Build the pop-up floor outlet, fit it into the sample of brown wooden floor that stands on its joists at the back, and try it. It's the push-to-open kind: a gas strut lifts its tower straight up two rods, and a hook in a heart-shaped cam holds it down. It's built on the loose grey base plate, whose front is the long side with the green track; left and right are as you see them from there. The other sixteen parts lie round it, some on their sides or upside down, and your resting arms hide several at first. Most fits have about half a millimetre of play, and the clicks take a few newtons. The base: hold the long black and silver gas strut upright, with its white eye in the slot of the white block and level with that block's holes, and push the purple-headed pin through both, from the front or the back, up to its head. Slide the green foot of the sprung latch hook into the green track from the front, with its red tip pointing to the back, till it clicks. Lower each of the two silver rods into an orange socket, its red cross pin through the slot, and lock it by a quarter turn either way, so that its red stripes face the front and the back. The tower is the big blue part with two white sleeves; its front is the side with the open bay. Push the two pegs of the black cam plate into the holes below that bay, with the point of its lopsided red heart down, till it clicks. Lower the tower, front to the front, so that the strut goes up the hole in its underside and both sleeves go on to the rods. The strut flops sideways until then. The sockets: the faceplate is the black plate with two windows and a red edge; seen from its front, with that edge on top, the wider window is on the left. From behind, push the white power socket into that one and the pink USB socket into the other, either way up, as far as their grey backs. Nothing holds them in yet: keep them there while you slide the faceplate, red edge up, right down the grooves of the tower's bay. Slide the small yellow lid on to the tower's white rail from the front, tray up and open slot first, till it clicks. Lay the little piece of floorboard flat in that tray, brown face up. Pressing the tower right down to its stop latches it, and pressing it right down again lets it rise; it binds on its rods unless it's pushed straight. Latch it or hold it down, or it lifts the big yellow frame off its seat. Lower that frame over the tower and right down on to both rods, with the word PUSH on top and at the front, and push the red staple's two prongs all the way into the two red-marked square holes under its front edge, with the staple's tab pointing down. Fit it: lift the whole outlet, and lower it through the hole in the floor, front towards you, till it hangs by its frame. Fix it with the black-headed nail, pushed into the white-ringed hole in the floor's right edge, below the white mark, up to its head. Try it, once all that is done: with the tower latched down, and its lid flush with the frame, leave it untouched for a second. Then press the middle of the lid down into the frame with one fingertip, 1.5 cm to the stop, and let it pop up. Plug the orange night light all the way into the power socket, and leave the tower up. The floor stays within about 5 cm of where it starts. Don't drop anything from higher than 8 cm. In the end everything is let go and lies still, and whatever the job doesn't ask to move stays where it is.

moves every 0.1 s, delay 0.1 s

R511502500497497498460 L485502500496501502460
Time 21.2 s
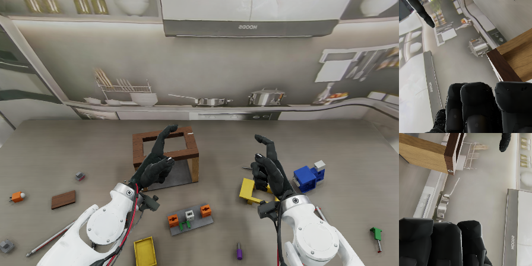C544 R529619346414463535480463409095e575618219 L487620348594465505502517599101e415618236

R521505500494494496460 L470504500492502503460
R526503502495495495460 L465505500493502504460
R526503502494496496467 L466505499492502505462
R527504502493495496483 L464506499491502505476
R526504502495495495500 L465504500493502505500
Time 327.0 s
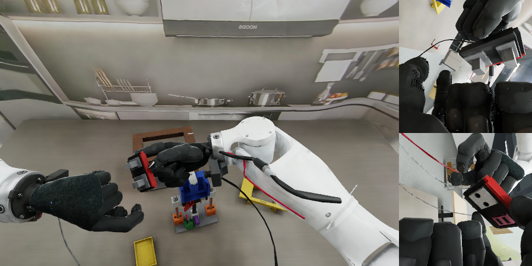C544 R473590314440453435573436479039e576599270 L466602299555583511584445494021e377530254

R502468500496509499500 L499510504505499505500
R502461500496509499500 L499511505506499505500
R502474499498505499500 L499507502503500503500
R503475499498507499500 L498509503503500504500
R503468501495512498500 L498513506506500505500
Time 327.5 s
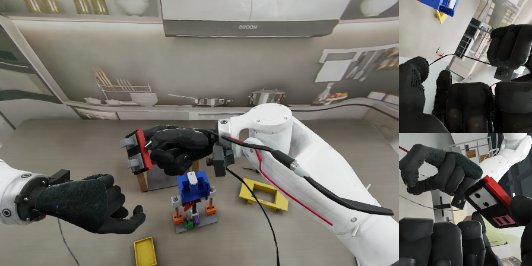C544 R473576315430451449568431474039e579599268 L466607301548585519587452491021e378529256

R504467499496510499500 L498513505506500505500
R506471499495511499500 L498516506506500506500
R507473502493515498500 L497519508508500507500
R506478500495513499500 L497517507507501506500
R505484499496509499500e504500497 L498513505504501504500
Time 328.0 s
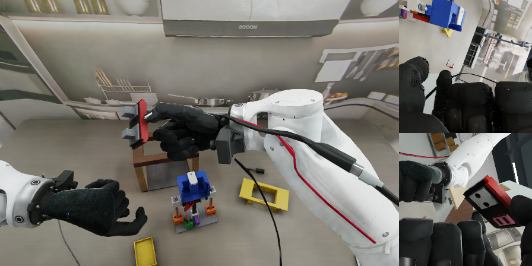C544 R476563316418450472557425467039e579602265 L464615305539587530592463486021e380529259

R505488500496508499500e508496499 L499511504504501503500
R504491501497509497500 L499512504504501504500
R504492500497508499500 L499512505504501504500
R504492500497508499500 L498511505505502504500
R505494501496508499500e510493501 L498511504504502504500
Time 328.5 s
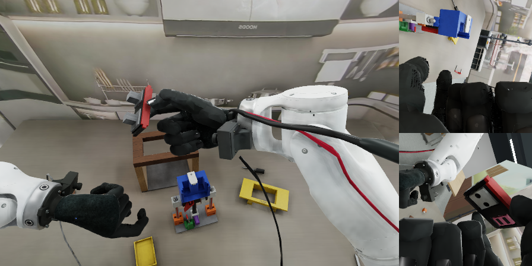C544 R478558317414450490551421466039e580602264 L463620307534587536594471482021e382529263

R505494501497508498500e509493502 L499511504504501503500
R504496501497508498500 L499511504505502503500
R504496500497508498500 L499511504504502503500
R505496500496509499500e513488503 L499510505504502504500
R505496501496509499500e520481504 L498511504504502504500
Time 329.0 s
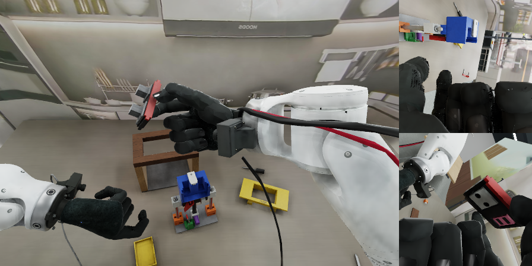C544 R481556318413451508544417465039e583600265 L462625310530585542595478477021e384530267

R507500502495511496500 L498514506506504504500
R508501502493515496500 L498518507508505506500
R509503502493516496500e510485506 L498518507508505506500
R509506501493515497500e509485507 L498517507508505506500
R509511502493516496500 L498517507508505506500
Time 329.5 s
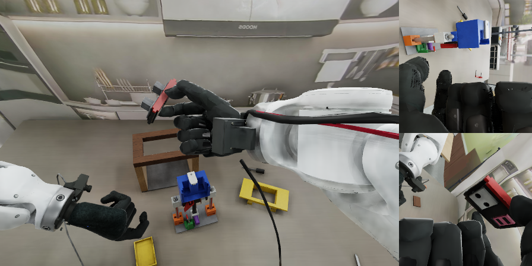C544 R486558321417460538529410467039e588592267 L461633314525581552594491468021e388532272

R508513501492516496500 L499516506508506506500
R507515500491515497500e501487510 L499516506508506506500
R507517501492515497500e503484511 L499515506508505505500e504508507
R508523502492516496500 L499509503504503503500e500507503
R506526501492515496500 L500503501
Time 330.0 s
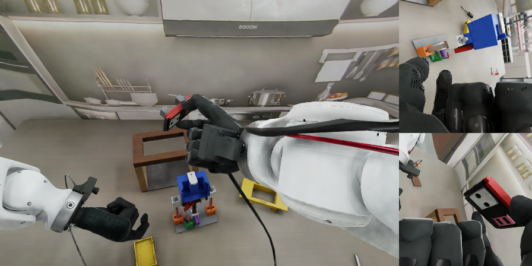C544 R491567323432472568515404476039e589583273 L460640317523576560591504460021e391534276

R506530501492515495500e516437520
R507532503492516495500e507432521
R507533503494514494500
R505534503495512495500
R502534501495509496500
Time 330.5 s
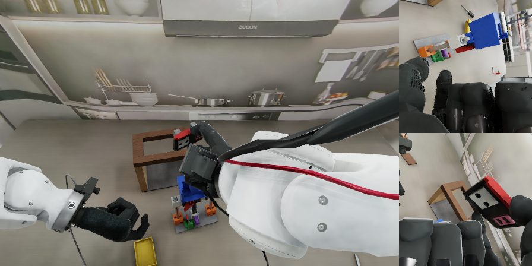C544 R494584324452487587505401488039e591562281 L460640317523576560591505460021e390534276

R502534500495508496500e486481512
R502536500495509497500e484485512
R502536501496509497500
R501524500497505498500
R501516499498503499500
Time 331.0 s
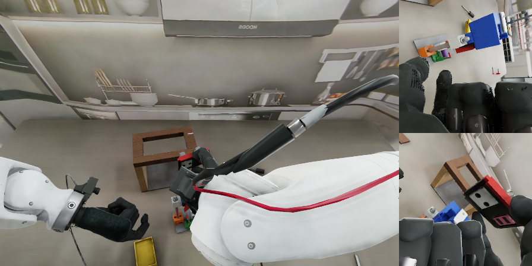C544 R495600324464496593500400495039e584556286 L460640317523576560591505460021e390534276

R501514500498504499500e490486506
R500516500497504499500e488483507
R501512502499503498500
R501514501499503498500
R500515500498503499500
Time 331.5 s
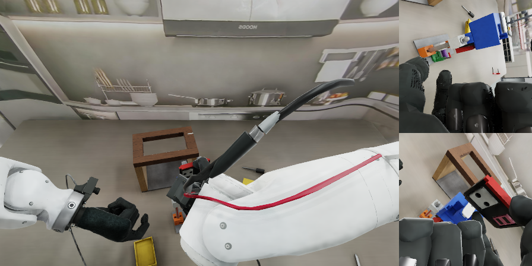C544 R495606324471499596498400499039e579553289 L460640317523576560591505460020e390534276

R501516499498504499500e488491505
R501516499498504499500e487487506
R500512503
R500511504499501499500
R500510503
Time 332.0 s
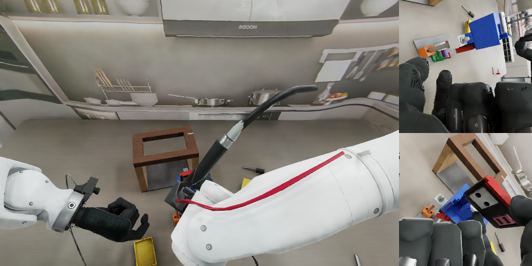C544 R496614325476502597497400502039e575551291 L460640317523576560591505460020e390534276

R499507501e493493502
R499506500e492491503
R500504503501501499500
R500507503
R499508502
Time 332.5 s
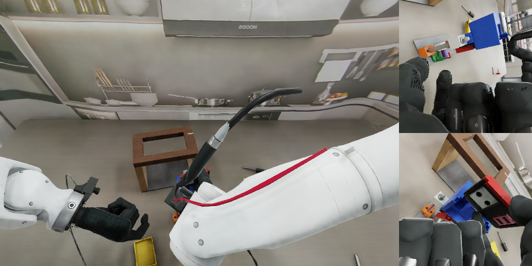C544 R495617326477503597497400502039e573550291 L460640317523576560591505460020e390534276

R499507501
R500504500
Re497495501
Re497494501
hold
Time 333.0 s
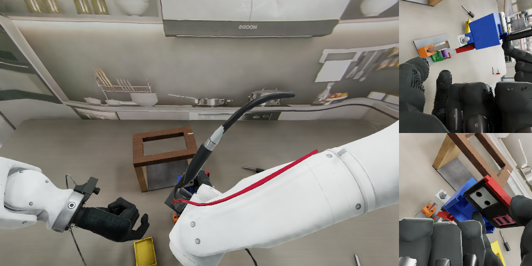C544 R495619326477503597497400502039e572551292 L460640317523576560591505460020e390534276

hold
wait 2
R499503499499500499500
R499506498497500497500
R500505499498500497500
hold
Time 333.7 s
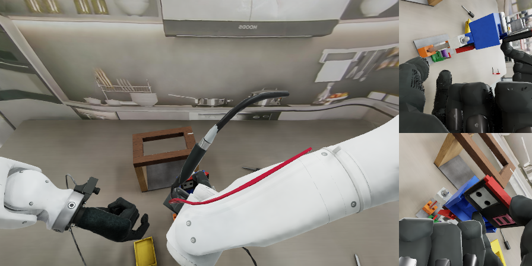C544 R495620326477506597494400505039e570550292 L460640317523576560591505460020e390534276

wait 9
R500502500
R500503500
R500505500
R500505500
R500505499
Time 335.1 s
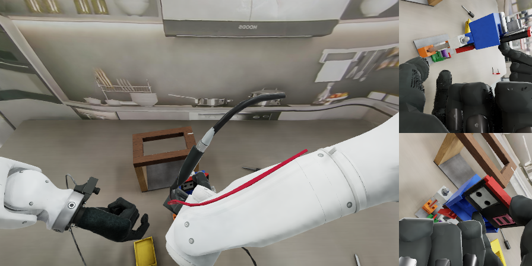C544 R495621326477506597494400504039e570550292 L460640317523576560591505460020e390534276

R500505499
R500504500e497496501
R500502500e498495501
hold
hold
